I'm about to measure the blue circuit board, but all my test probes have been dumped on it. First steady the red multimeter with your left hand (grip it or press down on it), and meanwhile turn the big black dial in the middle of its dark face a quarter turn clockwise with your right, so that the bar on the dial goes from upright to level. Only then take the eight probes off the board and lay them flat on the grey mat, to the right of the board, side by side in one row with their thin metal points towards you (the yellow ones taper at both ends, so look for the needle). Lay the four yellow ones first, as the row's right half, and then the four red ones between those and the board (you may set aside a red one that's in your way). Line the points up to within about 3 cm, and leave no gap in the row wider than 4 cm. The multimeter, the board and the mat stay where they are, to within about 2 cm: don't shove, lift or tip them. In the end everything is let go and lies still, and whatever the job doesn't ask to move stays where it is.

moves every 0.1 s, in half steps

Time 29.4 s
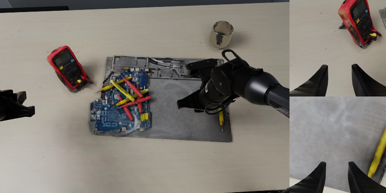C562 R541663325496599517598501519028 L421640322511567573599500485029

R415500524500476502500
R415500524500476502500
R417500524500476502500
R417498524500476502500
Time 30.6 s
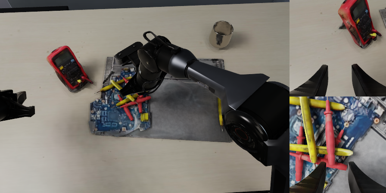C562 R502664340488598517584501554028 L421640322511567573599500485029

R433498517500478500500
R445496512500482500500
R466496504498488500500
R472496503498490500500
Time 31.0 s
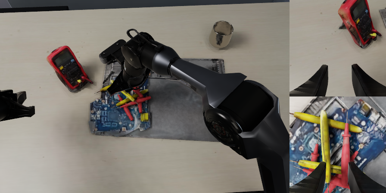C562 R492665343486598517579500562028 L421640322511567573599500485029

R474496503500492500500
R474496503500492502500
R478494501500492502500
R478494501498492502500
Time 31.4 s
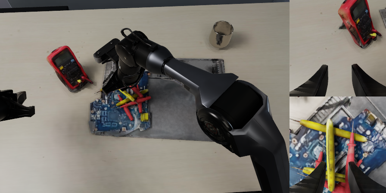C562 R488665345485597517576500565028 L421640322511567573599500485029

R480494501498492500500
R480494499498492500500
R482496499500492500500
R486494497500494502500
